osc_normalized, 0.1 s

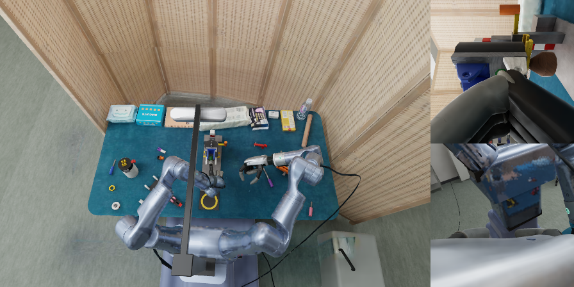R 272 -180 272, -87 35 -34, 43 88 -20, 32, tips -10 101 120, -23 124 146, -29 85 92, -45 83 82, -60 78 70. L 411 -1 134, 96 28 -1, -1 0 -100, 30, tips -2 93 115, 16 118 144, 19 65 66, 34 65 59, 50 71 53. Camera -83 -48 1322, 46 2 -89, 5 -100 0

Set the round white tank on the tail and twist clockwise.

[0.000, 0.000, 0.000, 0.000, 0.000, 0.000, 0.22, 0.000, 0.000, 0.000, 0.000, 0.000, 0.000, 0.000, 0.000, 0.000, 0.000, 0.000, 0.000, 0.000, 0.000, 0.000, -0.013, -0.003, 0.000, 0.000, 0.000, 0.000, 0.24, 0.000, 0.000, 0.000, 0.000, 0.000, 0.000, 0.000, 0.000, 0.000, 0.000, 0.000, 0.000, 0.000, 0.000, 0.000]
